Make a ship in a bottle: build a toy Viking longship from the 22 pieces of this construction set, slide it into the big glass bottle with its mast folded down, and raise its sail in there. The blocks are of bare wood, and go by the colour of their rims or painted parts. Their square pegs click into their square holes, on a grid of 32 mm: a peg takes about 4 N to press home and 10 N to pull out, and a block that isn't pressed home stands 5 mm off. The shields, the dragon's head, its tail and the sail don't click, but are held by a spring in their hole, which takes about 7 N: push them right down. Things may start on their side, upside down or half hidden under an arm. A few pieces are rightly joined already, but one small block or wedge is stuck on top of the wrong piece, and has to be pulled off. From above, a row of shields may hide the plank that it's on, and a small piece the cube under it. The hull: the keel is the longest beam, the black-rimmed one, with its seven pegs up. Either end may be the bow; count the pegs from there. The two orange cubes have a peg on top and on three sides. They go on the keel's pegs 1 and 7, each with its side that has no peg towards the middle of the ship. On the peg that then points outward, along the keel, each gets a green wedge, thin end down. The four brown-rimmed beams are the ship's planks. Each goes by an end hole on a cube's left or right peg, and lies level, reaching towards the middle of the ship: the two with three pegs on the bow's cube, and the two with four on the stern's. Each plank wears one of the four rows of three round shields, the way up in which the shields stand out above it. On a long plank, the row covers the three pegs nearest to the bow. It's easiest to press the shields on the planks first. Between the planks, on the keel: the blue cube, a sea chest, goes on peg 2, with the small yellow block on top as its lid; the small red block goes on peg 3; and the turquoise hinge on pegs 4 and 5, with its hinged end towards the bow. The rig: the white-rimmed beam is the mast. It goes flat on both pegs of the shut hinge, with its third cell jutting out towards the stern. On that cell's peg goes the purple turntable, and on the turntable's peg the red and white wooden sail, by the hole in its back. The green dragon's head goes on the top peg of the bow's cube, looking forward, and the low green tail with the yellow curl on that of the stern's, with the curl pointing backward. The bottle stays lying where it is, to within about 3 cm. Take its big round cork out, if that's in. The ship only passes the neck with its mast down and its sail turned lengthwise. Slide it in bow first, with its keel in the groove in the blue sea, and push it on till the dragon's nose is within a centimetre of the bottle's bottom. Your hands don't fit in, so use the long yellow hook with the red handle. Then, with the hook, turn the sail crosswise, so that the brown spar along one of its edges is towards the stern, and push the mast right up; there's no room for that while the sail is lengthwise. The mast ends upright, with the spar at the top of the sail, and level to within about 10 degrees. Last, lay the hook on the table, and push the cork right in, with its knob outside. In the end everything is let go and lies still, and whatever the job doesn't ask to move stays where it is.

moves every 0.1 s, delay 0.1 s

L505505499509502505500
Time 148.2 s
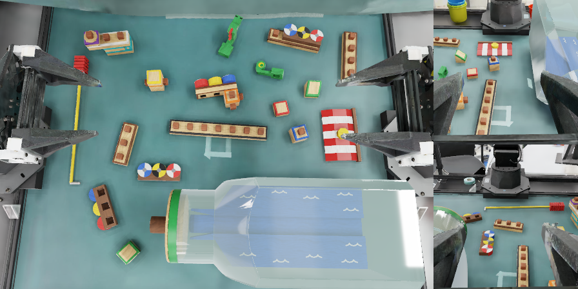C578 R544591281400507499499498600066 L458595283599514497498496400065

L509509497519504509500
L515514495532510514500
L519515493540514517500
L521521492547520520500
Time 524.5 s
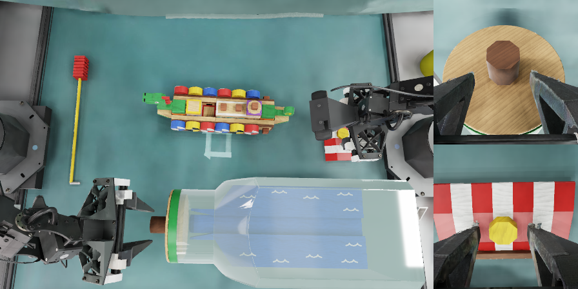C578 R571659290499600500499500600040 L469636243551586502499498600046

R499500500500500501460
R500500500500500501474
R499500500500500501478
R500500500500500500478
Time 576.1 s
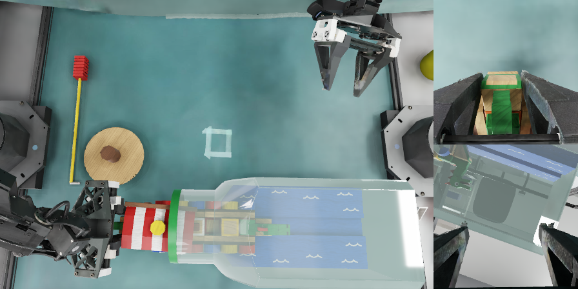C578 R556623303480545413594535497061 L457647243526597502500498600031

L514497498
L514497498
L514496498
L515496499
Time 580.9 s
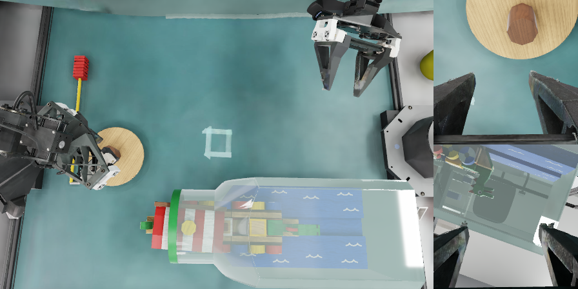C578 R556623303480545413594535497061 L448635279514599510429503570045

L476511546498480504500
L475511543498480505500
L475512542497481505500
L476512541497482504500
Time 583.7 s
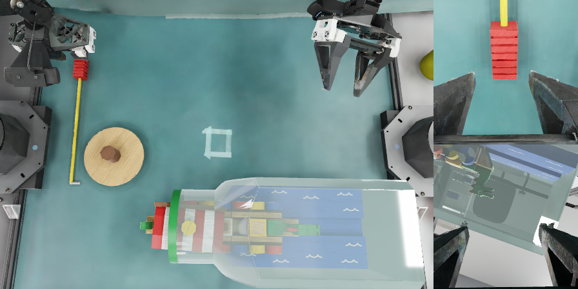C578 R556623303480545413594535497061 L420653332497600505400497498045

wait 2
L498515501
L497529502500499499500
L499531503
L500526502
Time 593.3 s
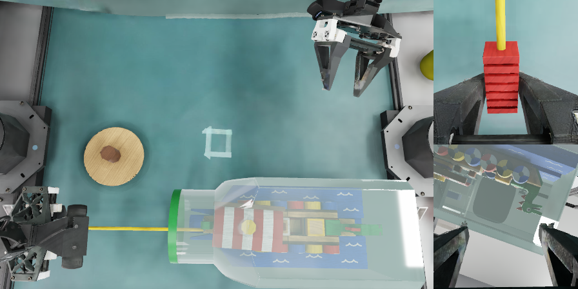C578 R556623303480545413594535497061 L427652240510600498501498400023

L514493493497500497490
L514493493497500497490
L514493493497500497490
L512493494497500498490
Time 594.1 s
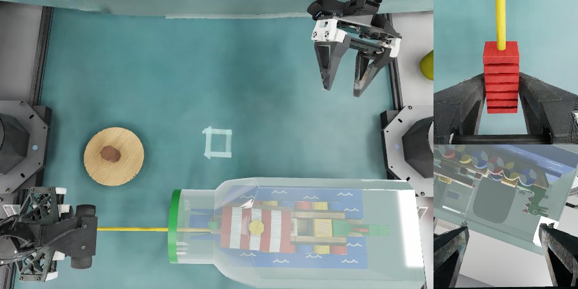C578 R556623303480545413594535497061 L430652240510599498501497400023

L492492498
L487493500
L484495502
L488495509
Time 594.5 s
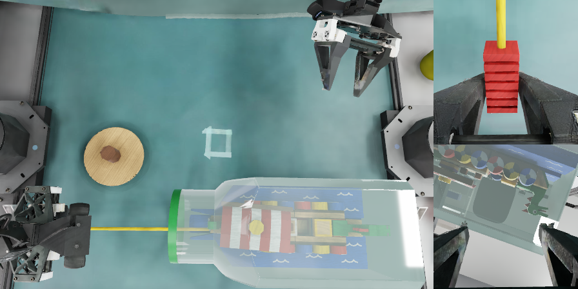C578 R556623303480545413594535497061 L428650240512599496502496400024

L496492517
L499490521
L501491523
L499494514
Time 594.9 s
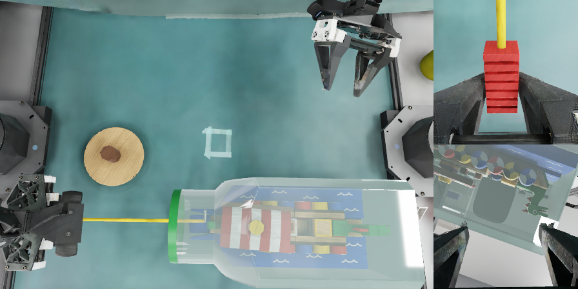C578 R556623303480545413594535497061 L427648246512599496501496400023

L498497507
L498501501500501501490
L498504499
L498503499
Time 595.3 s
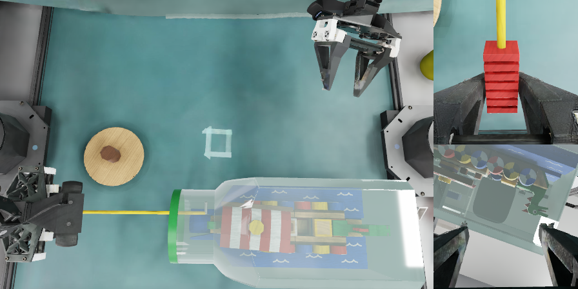C578 R556623303480545413594535497061 L427647248512599496501496400023

L498503500
L498502500
L498502500
L498501500
L498501500
L498501500
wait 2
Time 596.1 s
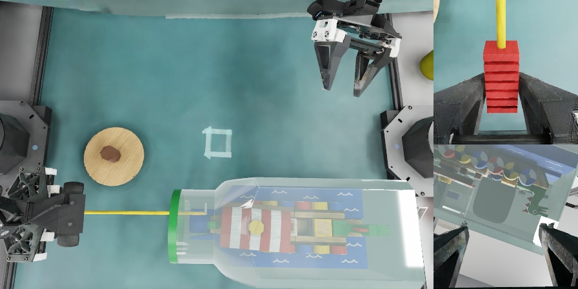C578 R556623303480545413594535497061 L427648248511599496501496400023

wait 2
L507498497502498499490
L514496494503496498490
L516495493501497499490
L515494493
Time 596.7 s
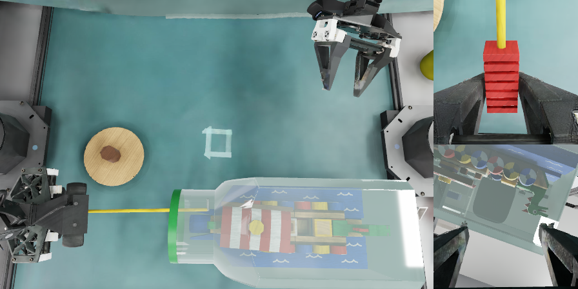C578 R556623303480545413594535497061 L429648248511599499504499400023

L514495497
L515495499
L517495501
L518495501498499498490
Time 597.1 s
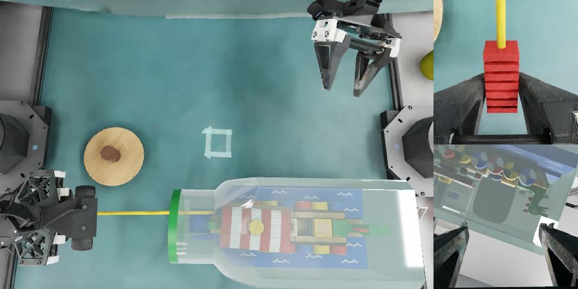C578 R556623303480545413594535497061 L432648247510599499503499400023

L519495503498499497490
L518496504498499498490
L516495506
L515495507500499500490
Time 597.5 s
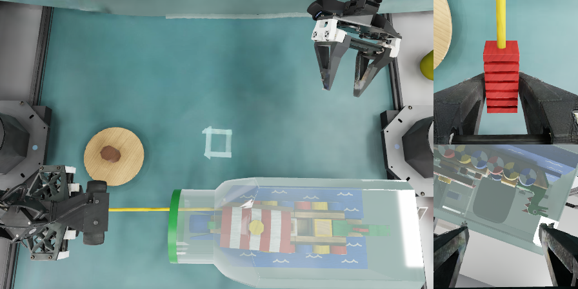C578 R556623303480545413594535497061 L436648249511599499503498400023

L515494507
L516494506
L513488502498499497490
L511482499498499496490
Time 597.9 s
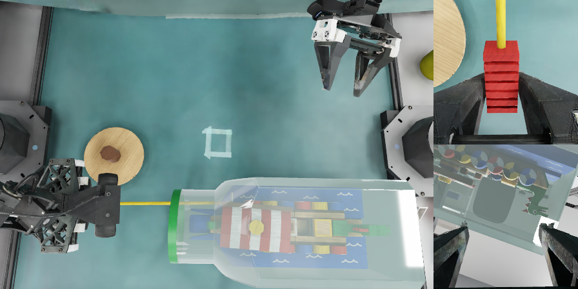C578 R556623303480545413594535497061 L440647252510599499503499400023

L509480497498499496490
L508480498498499497490
L506484498498499497490
L506486498498499497490
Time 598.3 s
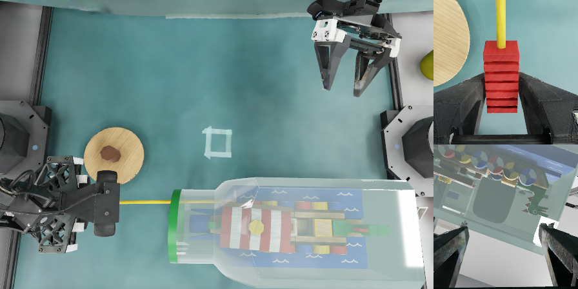C578 R556623303480545413594535497061 L441643252511599499503499400023

L506489498498499497490
L506490497498499497490
L504493499499500498490
L502495500
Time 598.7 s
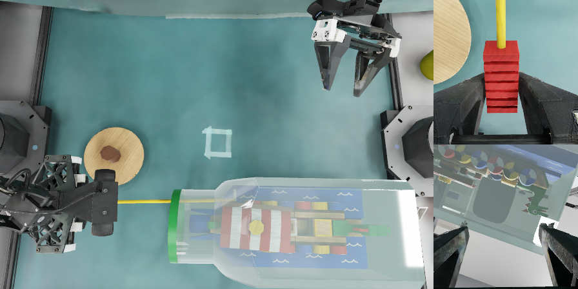C578 R556623303480545413594535497061 L440642253511599499503498400024

L503495500
L503495500
L503495500
L503495500
L503495500
L503495500
L503497500
L502499500
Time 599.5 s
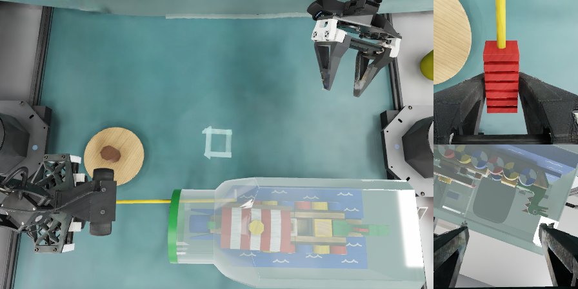C578 R556623303480545413594535497061 L441641253512599498503498400024

hold
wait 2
L498498495500499501490
L494498491499498501490
L490500491500499501490
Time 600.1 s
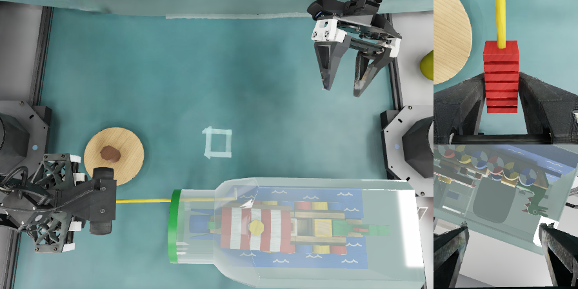C578 R556623303480545413594535497061 L441641253512599498504498400024

L488502493501501501490
L487503495
L487503495
L488503493
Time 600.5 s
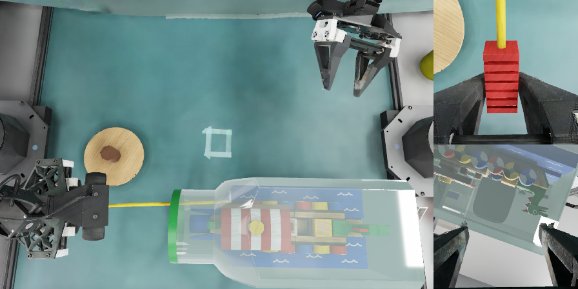C578 R556623303480545413594535497061 L438641250512599498505498400024

L489502492
L492503490
L494504489501502501490
L494504487
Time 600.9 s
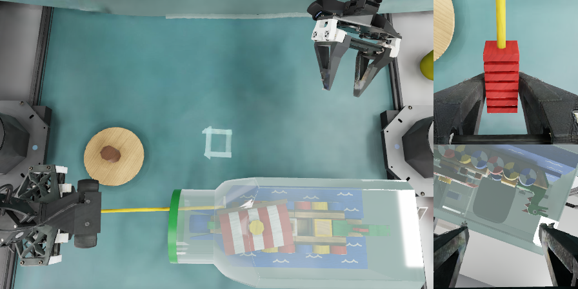C578 R556623303480545413594535497061 L435641248512599498505498400024

L494503483
L496502483
L498501485
L500501487
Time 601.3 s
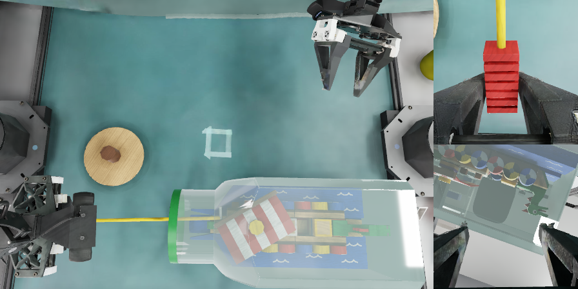C578 R556623303480545413594535497061 L434642243511599499504498400024

L500501487
L500501487
L500501487
L501501487
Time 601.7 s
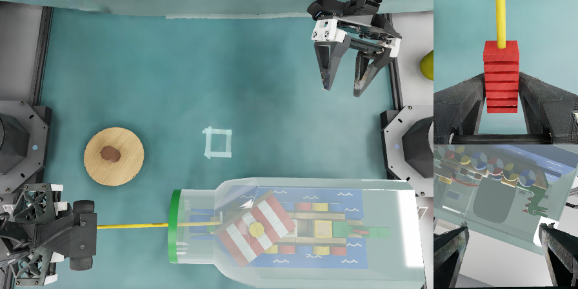C578 R556623303480545413594535497061 L434642241511599499505498400024

L501501486
L504501485
L506501484
L508501483
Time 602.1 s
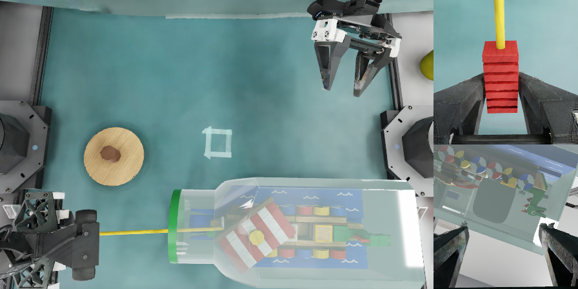C578 R556623303480545413594535497061 L436642237511599499506499400024

L510500483
L507500487501503500490
L504499490501503499490
L501499493500503499490
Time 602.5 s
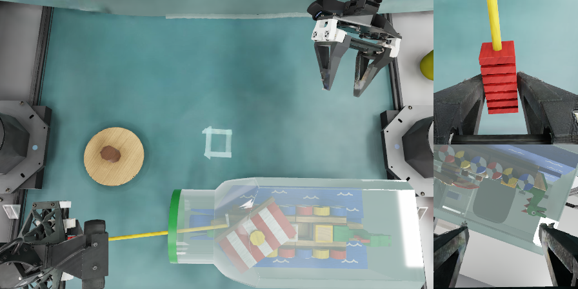C578 R556623303480545413594535497061 L438643234510599500507499400024

L500499494500504499490
L494498495500504499490
L488496497499504499490
L490496498499503499490
L492498499
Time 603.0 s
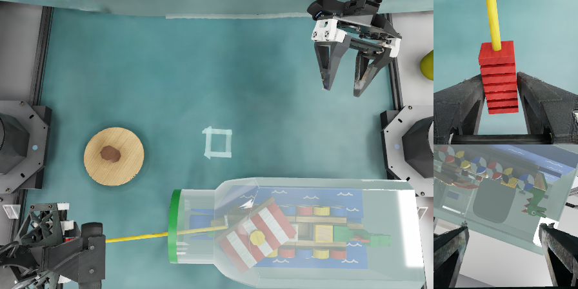C578 R556623303480545413594535497061 L437642233511599499505499400024

L496499498
L500497498499501500490
L500498499
L500498499
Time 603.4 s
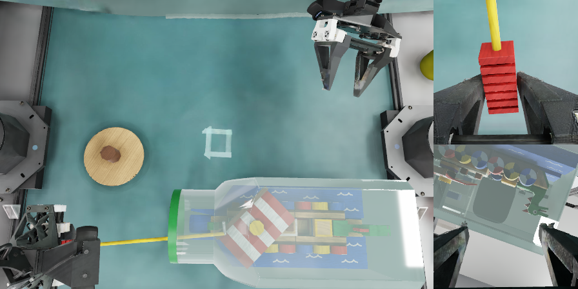C578 R556623303480545413594535497061 L436641233512599498503498400024

L500498499
L500498499
L500498499
L500498499
L500498499
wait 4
L498494507499502500490
L496489513498505501490
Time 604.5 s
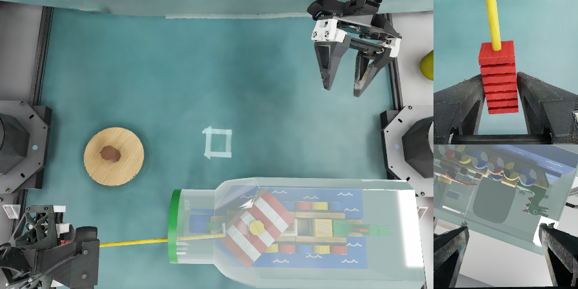C578 R556623303480545413594535497061 L436641232512599497502497400024

L494491519499506501490
L492497524501505503490
L492500525502506503490
L493501526502507503490
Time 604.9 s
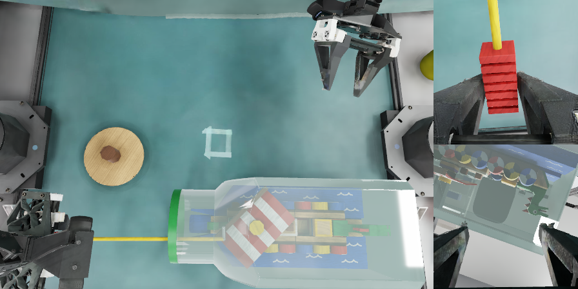C578 R556623303480545413594535497061 L435636238510599494493495400024

L493501527502507503490
L493502527502507504490
L494501527502508504490
L494502527502507504490
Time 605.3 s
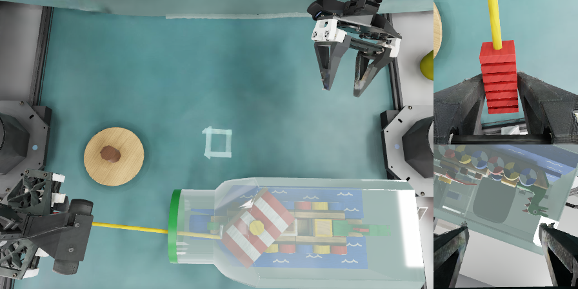C578 R556623303480545413594535497061 L434635245508599494484496401024

L496504524501506503490
L497506521501505503490
L498507519502505503490
L499507518502504503490
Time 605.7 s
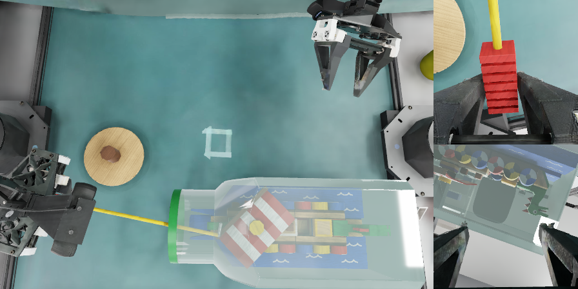C578 R556623303480545413594535497061 L434634253507600494475496403024

L498512512502502504490
L498516507502500504490
L497515503501500503490
L496512502501500503490
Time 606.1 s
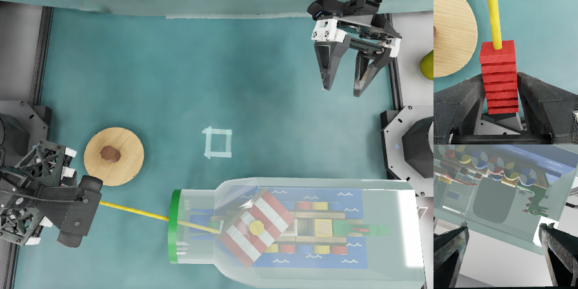C578 R556623303480545413594535497061 L435635256506600495472497404024

L495509503502500504490
L494509505503499504490
L494509504503500504490
L495508503503500503490
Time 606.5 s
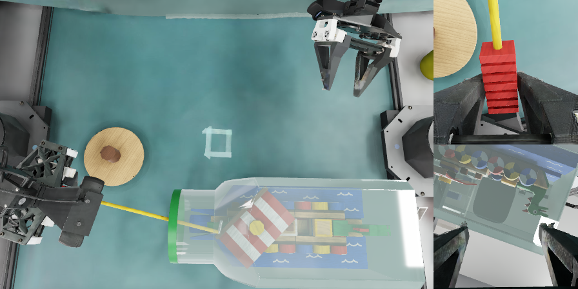C578 R556623303480545413594535497061 L435636256505600495472497404024

L495508503502499503490
L495507503502499503490
L495508502501500503490
L496506501
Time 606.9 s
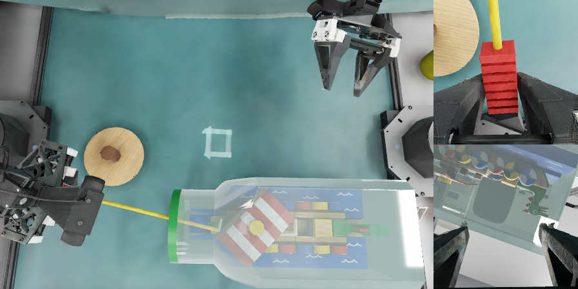C578 R556623303480545413594535497061 L434637256504600497472498404024

L497504501
hold
hold
hold
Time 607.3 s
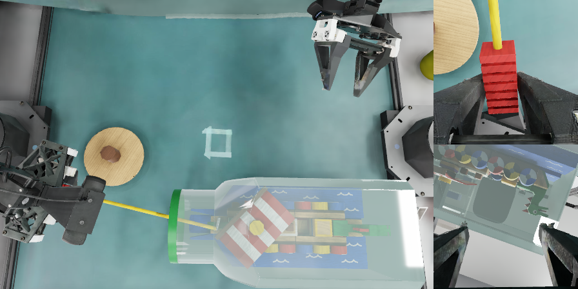C578 R556623303480545413594535497061 L434638257503600497472498404024

L503501498501500500490
L505502495502499500490
L505501490501498499490
L505498485500497498490
L505497483500497498490
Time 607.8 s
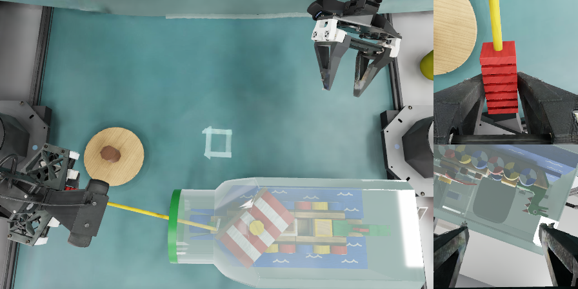C578 R556623303480545413594535497061 L434640255502600499475500403024

L505496482500497498490
L505496482499497498490
L505495482499497498490
L506495482499497498490
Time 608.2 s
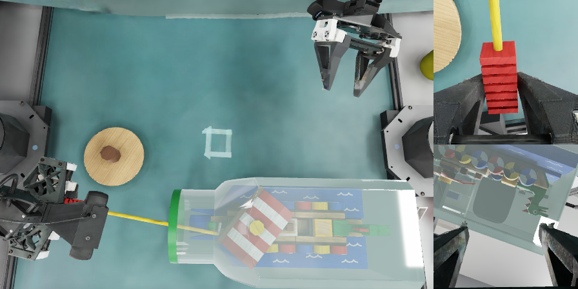C578 R556623303480545413594535497061 L434640250502600500479500402024

L506495482499497498490
L507495482499497498490
L507495483499497498490
L507495482499497498490
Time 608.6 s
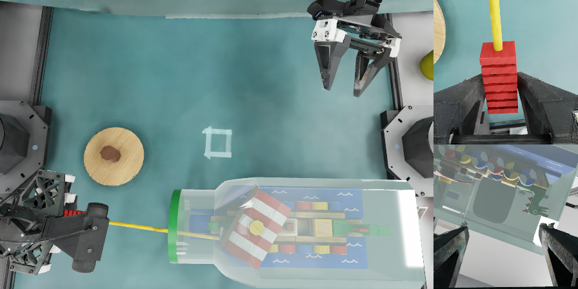C578 R556623303480545413594535497061 L434640245502600500484500401024

L507495483499497498490
L507495483499497498490
L508495483499497498490
L507495484499497498490
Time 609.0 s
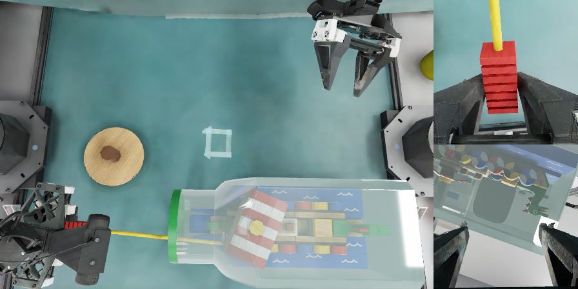C578 R556623303480545413594535497061 L435640240502600500488500401024

L505494485500497499490
L505494485500497499490
L507494485500497498490
L508494484499497498490
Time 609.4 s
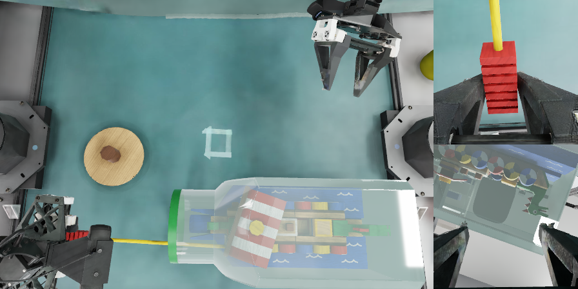C578 R556623303480545413594535497061 L436640236501600501492501400024

L507495484499497498490
L506494488499498498490
L505494493
L504493497497500498490
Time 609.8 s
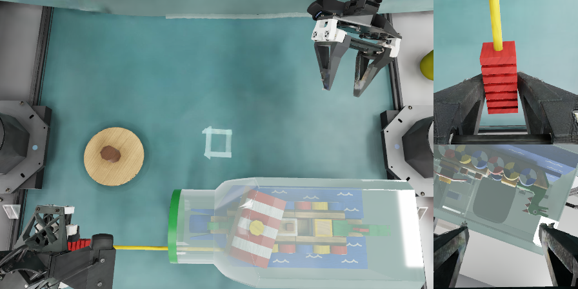C578 R556623303480545413594535497061 L437641233501600502495502400024

L504492498496500497490
L503492498497500497490
L503492500498500498490
L503492500498500498490
